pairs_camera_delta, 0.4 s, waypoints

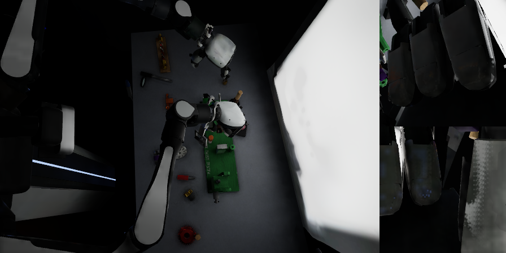R 107 2 783, -7 4 100, -99 14 -7, 18, tips 34 94 68, 35 49 73, 22 72 5, 35 72 -11, 50 70 -24. L 81 -219 833, -25 68 69, 92 40 -6, 89, tips 29 -131 75, 34 -14 79, 19 -71 12, 34 -70 -2, 41 -78 -26. Camera 866, 0 -29 -96

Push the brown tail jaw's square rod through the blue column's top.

R: position x=-1 y=-13 z=+4 rotation rx=+0.2 ry=+0.6 rz=-0.3 grip=-18 thumb thumb_x=+0 thumb_y=+0 thumb_z=+0 index index_x=+0 index_y=+0 index_z=+0 | L: position x=+0 y=+0 z=+0 rotation rx=+0.1 ry=+0.0 rz=+0.0 grip=+5 thumb thumb_x=+0 thumb_y=+0 thumb_z=+0
